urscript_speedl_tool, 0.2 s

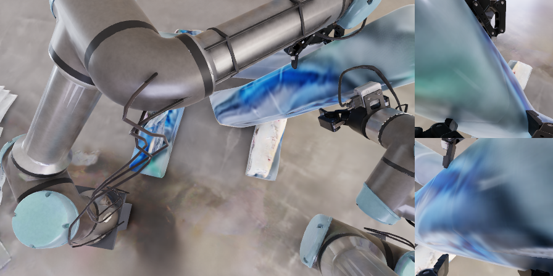R 343 614 272, -6 78 62, 90 -22 37, 88. L 274 592 383, 9 84 -54, -98 -2 -20, 88. Camera 937, -2 96 28, 100 2 0

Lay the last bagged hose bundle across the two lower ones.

speedl(in_tool([0.017, -0.010, -0.001, -0.24, -0.02, -0.15]), a=5) # right
rq_move(0) # right
speedl(in_tool([-0.012, 0.023, -0.021, -0.12, -0.06, 0.32]), a=5) # left
rq_move(0) # left
